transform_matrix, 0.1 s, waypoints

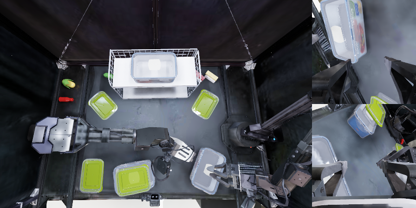R -157 -235 165, 3 87 -49, 58 38 72, 56. L -84 -142 127, -36 -52 -77, 40 67 -63, 56. Camera -3 -3 771, 22 0 -97, 0 -100 0
right matrix: -0.812 0.582 0.035 -0.157 0.310 0.380 0.872 -0.235 0.494 0.719 -0.489 0.165; gripper: 0.056
left matrix: -0.845 0.399 -0.357 -0.084 0.534 0.665 -0.522 -0.142 0.030 -0.632 -0.775 0.127; gripper: 0.056

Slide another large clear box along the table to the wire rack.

right matrix: -0.825 0.478 0.303 -0.192 0.542 0.515 0.664 -0.300 0.161 0.711 -0.684 0.120
left matrix: -0.861 0.342 -0.376 -0.133 0.508 0.579 -0.638 -0.185 -0.001 -0.740 -0.672 0.126; gripper: 0.055
